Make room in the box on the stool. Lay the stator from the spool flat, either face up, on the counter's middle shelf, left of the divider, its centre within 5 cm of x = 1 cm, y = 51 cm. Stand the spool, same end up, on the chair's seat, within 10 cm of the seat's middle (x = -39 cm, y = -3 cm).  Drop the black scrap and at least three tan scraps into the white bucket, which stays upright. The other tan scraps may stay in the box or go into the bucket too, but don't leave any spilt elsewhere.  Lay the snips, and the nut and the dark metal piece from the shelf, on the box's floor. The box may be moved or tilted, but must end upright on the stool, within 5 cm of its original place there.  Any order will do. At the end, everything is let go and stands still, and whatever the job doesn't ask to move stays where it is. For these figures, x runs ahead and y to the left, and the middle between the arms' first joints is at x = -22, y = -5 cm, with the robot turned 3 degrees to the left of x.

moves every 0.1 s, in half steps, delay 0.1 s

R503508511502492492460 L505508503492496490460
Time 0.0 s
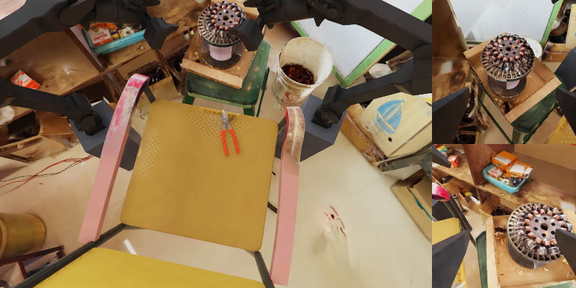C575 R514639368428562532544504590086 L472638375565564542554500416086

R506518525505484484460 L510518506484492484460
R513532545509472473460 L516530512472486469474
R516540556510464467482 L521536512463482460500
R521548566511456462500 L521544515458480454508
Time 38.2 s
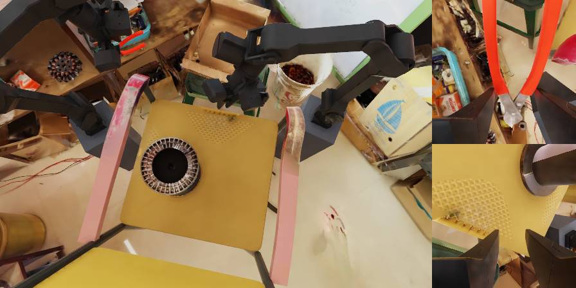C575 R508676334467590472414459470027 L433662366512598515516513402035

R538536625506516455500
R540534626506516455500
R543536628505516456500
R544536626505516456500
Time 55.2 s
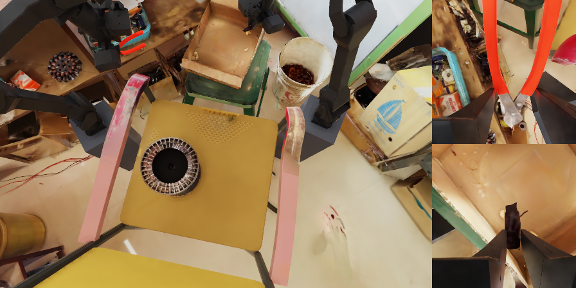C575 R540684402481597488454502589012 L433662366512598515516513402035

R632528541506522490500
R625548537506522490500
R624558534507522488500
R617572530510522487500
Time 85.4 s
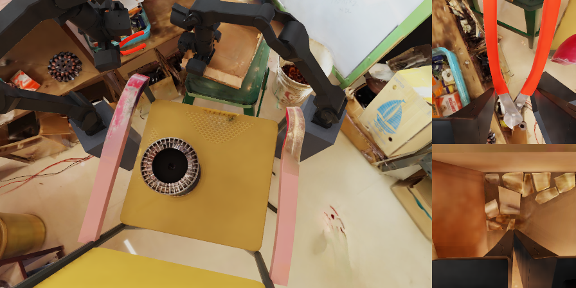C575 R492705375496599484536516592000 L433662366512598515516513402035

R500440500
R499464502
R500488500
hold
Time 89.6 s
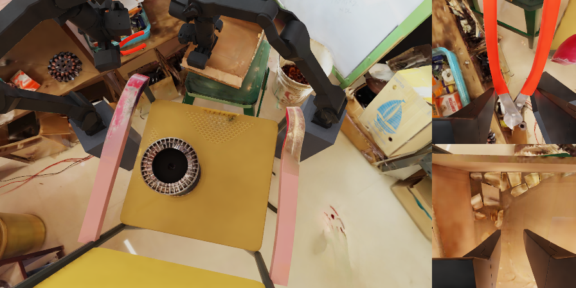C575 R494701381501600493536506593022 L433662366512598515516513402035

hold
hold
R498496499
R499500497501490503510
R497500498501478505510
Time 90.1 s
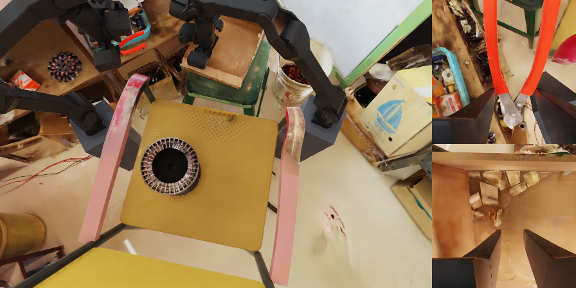C575 R495701381500600493535506593027 L433662366512598515516513402035

R495502497501458505505
R493504496501444505500
R493506491502426508500
R492508490503414511500
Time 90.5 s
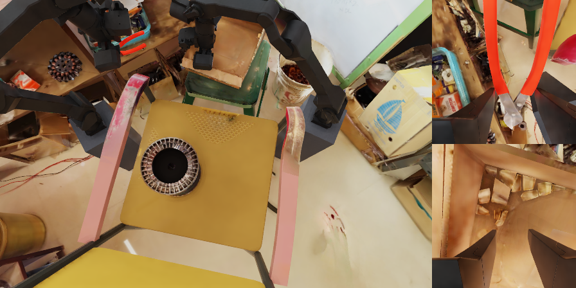C575 R494703381498600493499507600032 L433662366512598515516513402035

R491506492503414511500
R492506490502418508500
R493506491500434507500
R494504494501448505500
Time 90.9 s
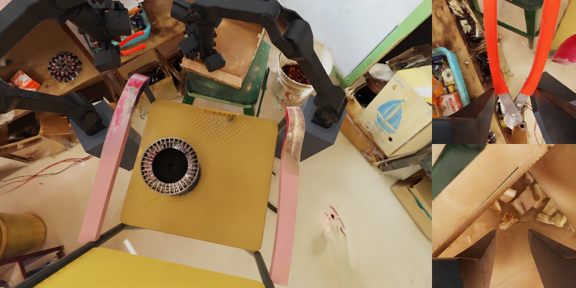C575 R493704381496599490444506583032 L433662366512598515516513402035

R498518496501470503500
R498528499501484503500
R498532499
R499526502
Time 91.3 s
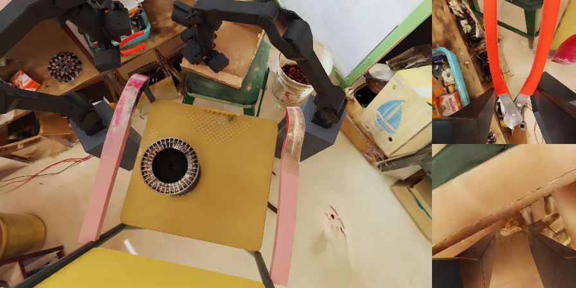C575 R493709381495599489433505574032 L433662366512598515516513402035

R498516499
R500512500
R500506500
R502504501
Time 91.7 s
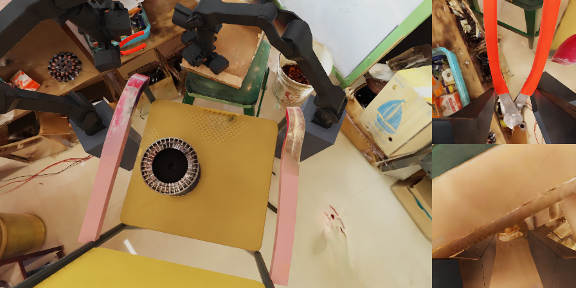C575 R493710381494599490433504574032 L433662366512598515516513402035

R500504500
R501506498
R501506498
R501504498
R501504498
R500504500
R502506501
R499504502
R502506501
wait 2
R501500498
R500496500
R500500500500500500495
R500502500500500500495
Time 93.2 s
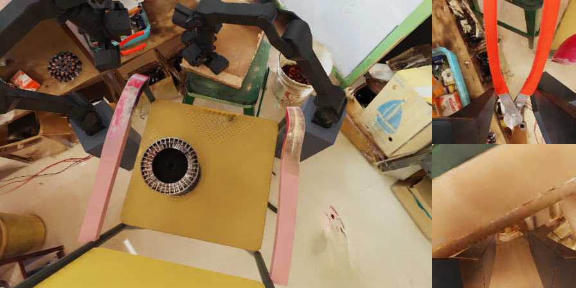C575 R493710381495599490433504574030 L433662366512598515516513402035

R501502498500500500492
R501502498498500499492
R501502498500500500492
R499500502500500500492
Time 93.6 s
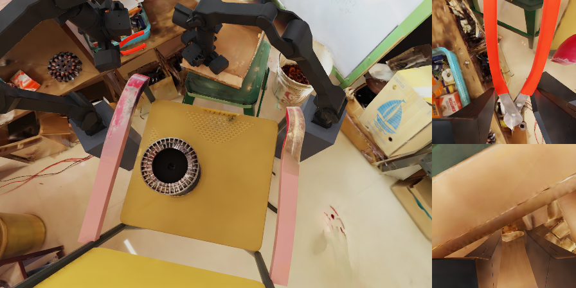C575 R493710381494599490433504574020 L433662366512598515516513402035

R501502498498500499495
R497498501500500500495
R500476500500500500506
R501450498
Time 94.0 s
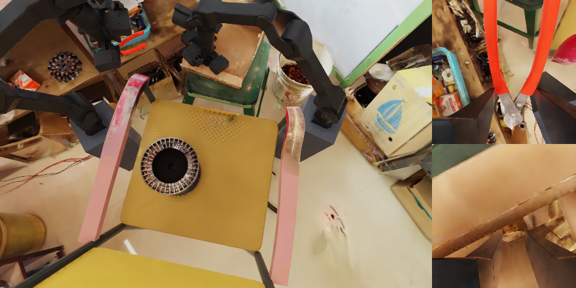C575 R492709381494599490433504574020 L433662366512598515516513402035

R499438502
R502438501
R499462502
R500486500
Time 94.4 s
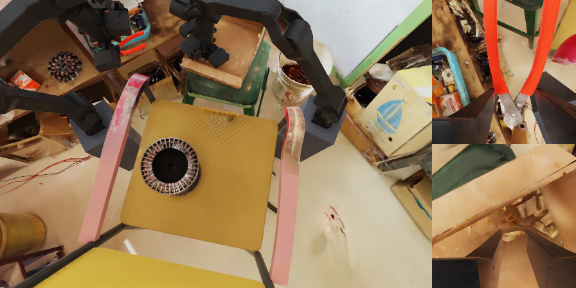C575 R493698381495599489433505574020 L433662366512598515516513402035

hold
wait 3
R522490513501508498500
R546478525500514496500
R579466542500524493500
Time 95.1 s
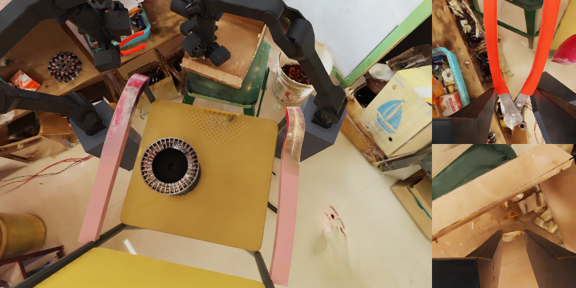C575 R497697383495599489436505577020 L433662366512598515516513402035

R601456553498532492500
R614456556499534490500
R616456555499534490500
R620466552500536493500
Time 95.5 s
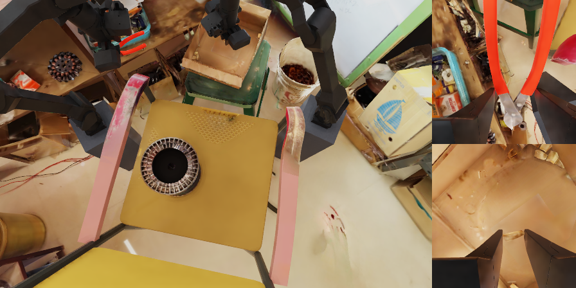C575 R518687393500599489456510589020 L433662366512598515516513402035

R620474552501536494500
R624490550501536494500
R624500550503536495500
R625524544503536495500
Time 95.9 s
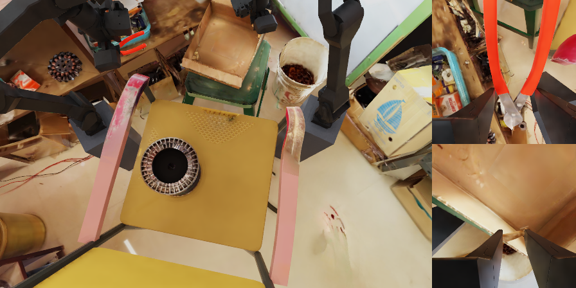C575 R542684402501599490480510597020 L433662366512598515516513402035

R622540542506534497500
R617556534508534498500
R612562531509532501500
R609568527509532501500
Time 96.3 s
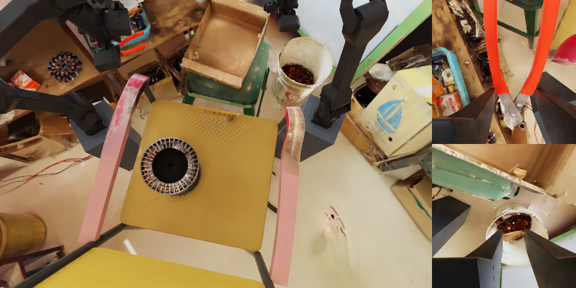C575 R565694409500600495504505600020 L433662366512598515516513402035

R610572526512532500500
R611576521514532499500
R609576520514532499500
R605576518514530499500
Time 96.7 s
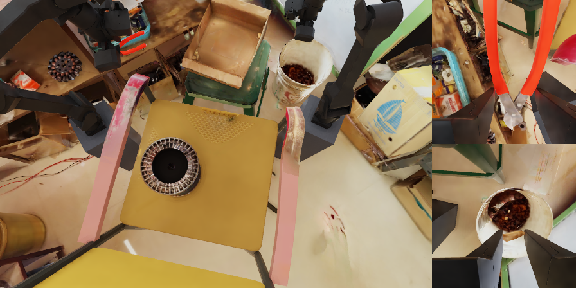C575 R587709413499600504526496596020 L433662366512598515516513402035

R605574515514530499500
R583560509512522500500
R559542510509516501500
R528520507506508501526
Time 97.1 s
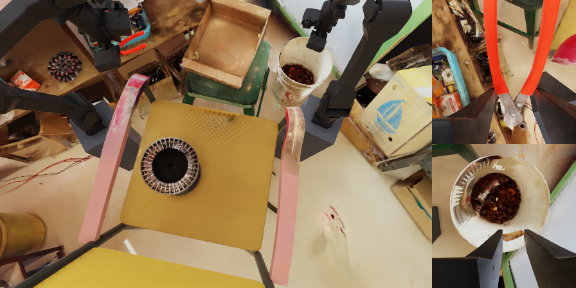C575 R603721415501599512542489590020 L433662366512598515516513402035

R511506502502504501526
R499500497500500500516
hold
hold
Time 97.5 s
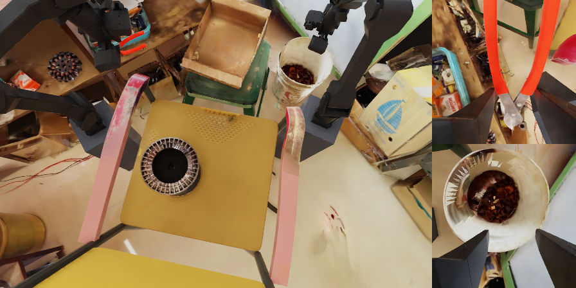C575 R604722415501599513543488589046 L433662366512598515516513402035

hold
hold
hold
hold
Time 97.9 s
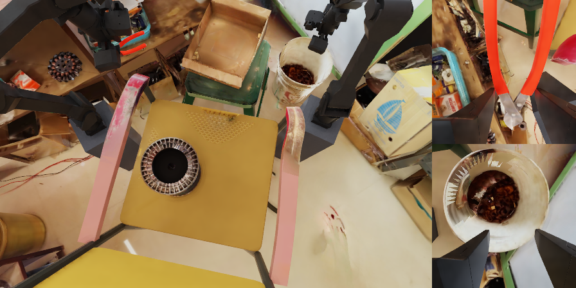C575 R604722415501599513543488589045 L433662366512598515516513402035

hold
hold
hold
hold
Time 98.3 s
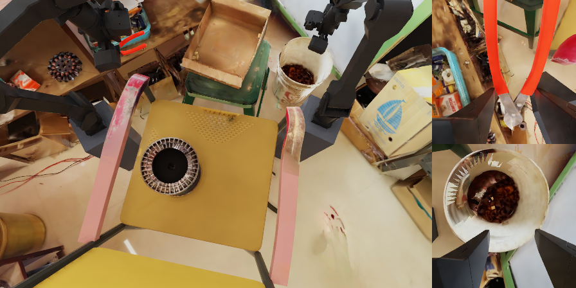C575 R604722415501599513543488589045 L433662366512598515516513402035

hold
L518500508501512503490
L535504516500524507490
L559508530500544512490
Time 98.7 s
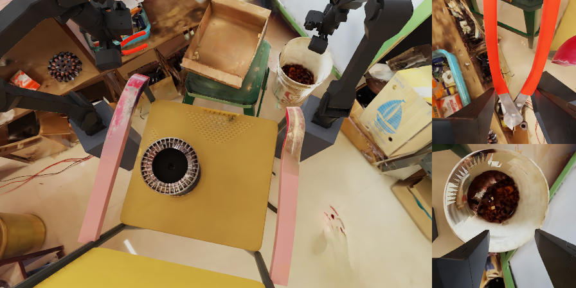C575 R604722415501599513543488589045 L436663367511598514508513401035

L574510539501556514490
L587512545502564515490
L592514545503566518490
L592518545504568516490
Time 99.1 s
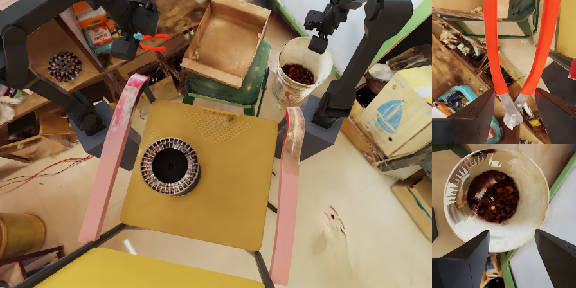C575 R604722415501599513543488589045 L450665374507599511471512405035

L594520546504570516490
L592522545505568515490
L590522544506568513490
L587524542509568512490
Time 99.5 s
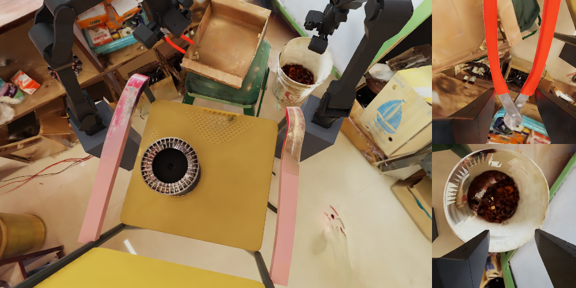C575 R604722415501599513543488589045 L471670384501599511425509434035

L586526539509568512490
L583532537510568511490
L579538535512568507490
L575542530516568505490
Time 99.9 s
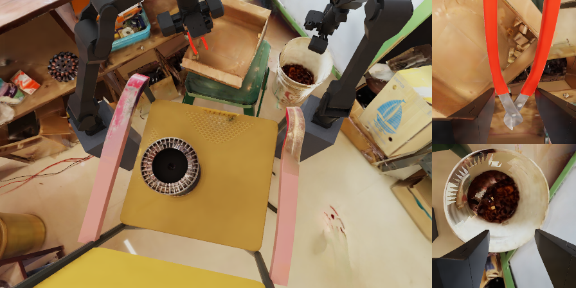C575 R604722415501599513543488589045 L487677391501599517403505476035

L570546527517568503490
L567550521517570503490
L566552518518568501490
L562552509516568505490
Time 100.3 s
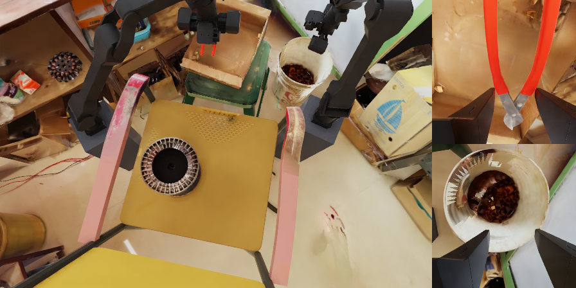C575 R604722415501599513543488589045 L501687396510596525403504524035

L562554502513566505490
L551552500511554504490
L540552498510542503490
L520558498505522503490
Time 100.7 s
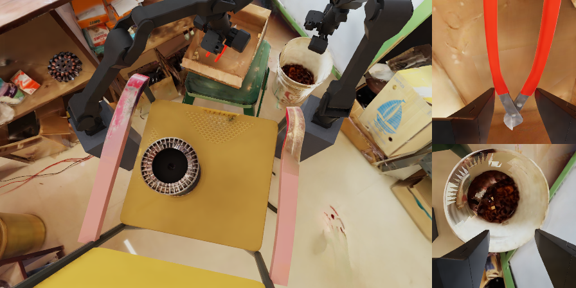C575 R604722415501599513543488589045 L511698396517595527419498559035

L507564500502510501490
L502550501
L502534501
L500518500
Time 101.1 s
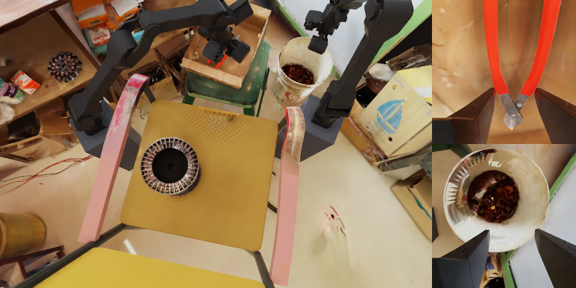C575 R604722415501599513543488589045 L511708396518595527422497563035

L501514498
L500508500499500502517
L500500500500500500517
L500498500500500500516
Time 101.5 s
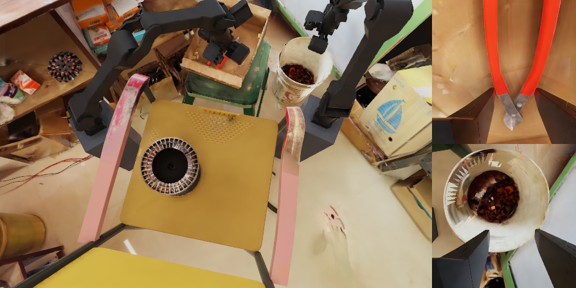C575 R604722415501599513543488589045 L511710396518595527422497563051

hold
hold
hold
hold
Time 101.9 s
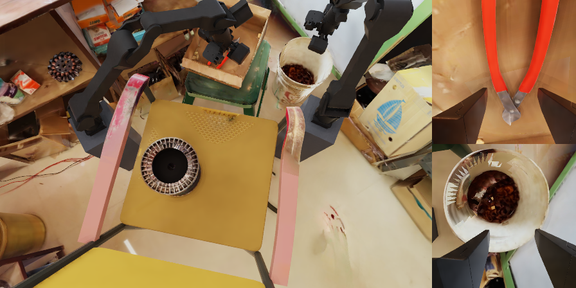C575 R604722415501599513543488589045 L512710396518595527422497563050

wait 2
L495474497500498500500
L491448492
L479440499499476495481
L471448502494456490481
L459458506492438486493
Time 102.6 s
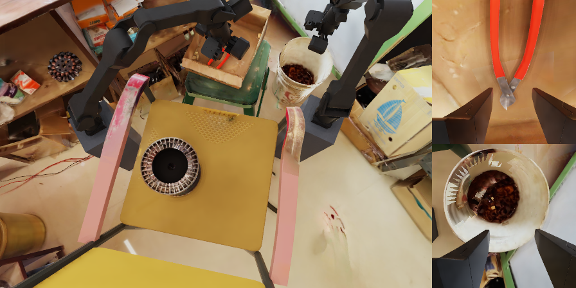C575 R604722415501599513543488589045 L508700395517595527414501550023

L454462510492432486508
L453464512492430486500
L452466511492428486500
L449466512493428484500
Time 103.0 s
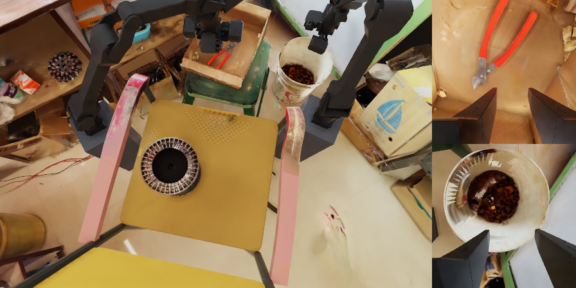C575 R604722415501599513543488589045 L500692397512595530401511505031

L447472511494428483500
L448474513494428483500
L447478511494428483500
L447484511496430484500
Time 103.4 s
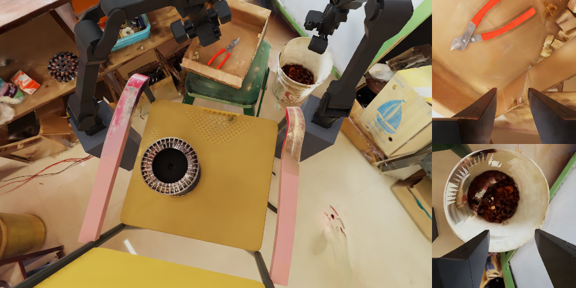C575 R604722415501599513543488589045 L491687400508594532410520462031

L446492512496428484500
L448500513496428484500
L448504513496428484500
L448512513496430484500
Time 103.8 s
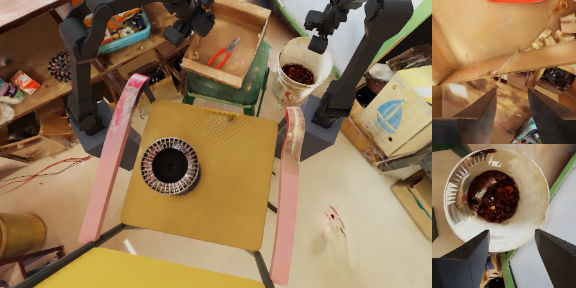C575 R604722415501599513543488589045 L479686403501595532447528420031

L446516512496430484500
L449520512497428482500
L449522512497428482500
L452524511498428485500
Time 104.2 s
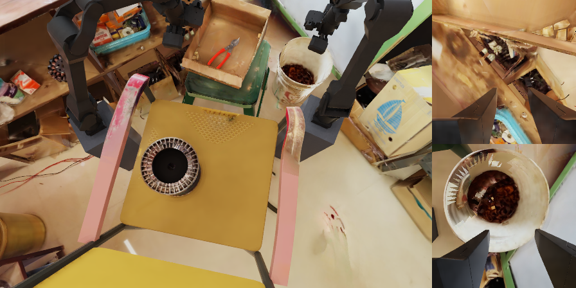C575 R604722415501599513543488589045 L468689405497595530495530405031

L449526512498428485500
L450528510500428484500
L449530507500428484500
L451528508500428484500
